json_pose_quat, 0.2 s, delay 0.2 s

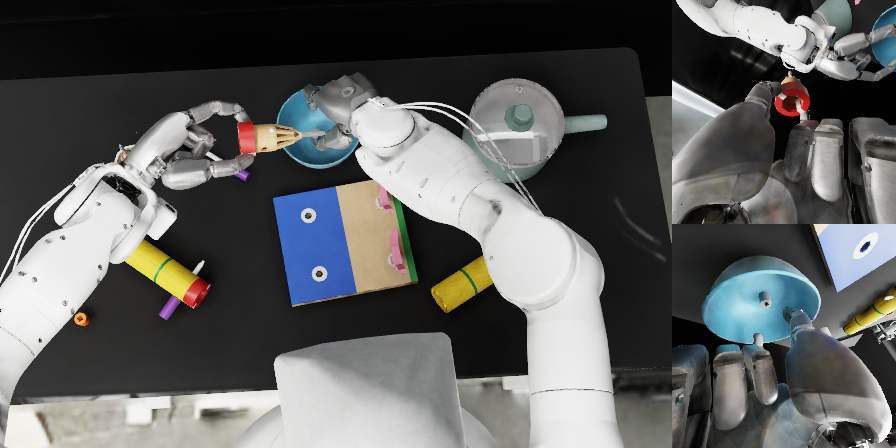R 633 0 75, 11 23 -97, -99 -2 -12, 50, tips -61 -61 201, -56 -121 200, -30 -76 98, -10 -80 92, 9 -86 81. L 522 114 298, -3 -95 -31, 98 2 -17, 45, tips -49 70 195, -50 126 196, -25 80 96, -5 82 91, 13 87 82. Camera 124 27 1283, 26 -3 -96, -11 -99 0
{"right": {"position": [0.633, 0.000, 0.075], "rotation": [0.125, -0.713, 0.689, 0.041], "gripper": 0.050, "thumb": [-0.061, -0.061, 0.201], "index": [-0.056, -0.121, 0.200], "middle": [-0.030, -0.076, 0.098], "ring": [-0.010, -0.080, 0.092], "little": [0.009, -0.086, 0.081]}, "left": {"position": [0.522, 0.114, 0.298], "rotation": [0.368, 0.528, 0.612, -0.460], "gripper": 0.045, "thumb": [-0.049, 0.070, 0.195], "index": [-0.050, 0.126, 0.196], "middle": [-0.025, 0.080, 0.096], "ring": [-0.005, 0.082, 0.091], "little": [0.013, 0.087, 0.082]}}

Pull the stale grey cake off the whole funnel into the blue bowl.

{"right": {"position": [0.634, 0.000, 0.102], "rotation": [0.125, -0.710, 0.692, 0.041], "gripper": 0.062, "thumb": [-0.063, -0.057, 0.201], "index": [-0.059, -0.126, 0.200]}, "left": {"position": [0.522, 0.113, 0.298], "gripper": 0.037, "middle": [-0.025, 0.080, 0.097]}}
